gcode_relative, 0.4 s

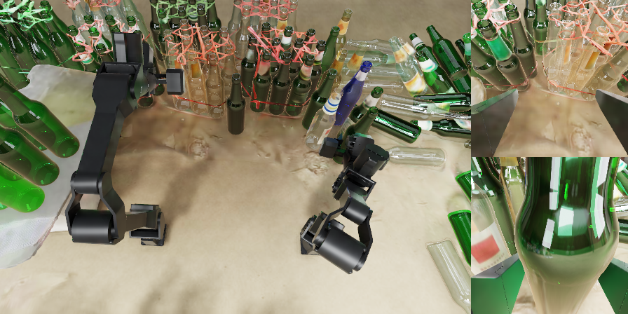R 302 -351 115, 93 -19 -33, -21 -98 -1, 62. L 354 234 281, 75 1 -67, 2 -100 0, 85. Camera -174 -3 853, 47 1 -88, 5 -100 2

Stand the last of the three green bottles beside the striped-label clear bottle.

T1 G91 G1 X0.9 Y-0.1 Z-5.6 A-0.4 B-0.2 C0.4 S86.0
